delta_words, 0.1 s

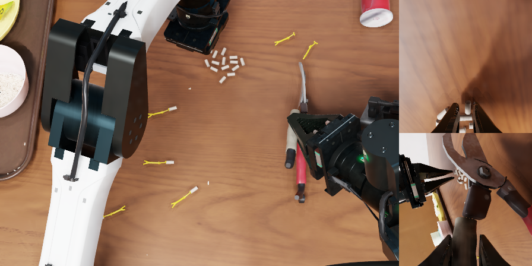R 55 795 317, -60 41 69, 17 91 -38, 20. L -77 848 482, 1 100 0, 42 0 91, 10. Camera 868, -9 93 36, 99 10 0

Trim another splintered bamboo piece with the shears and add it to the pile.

R left 5 up 14 near 2 tipaway 5 ccw 2 tipright 1 close 20 L right 1 up 20 away 4 tipaway 2 ccw 1 open 9
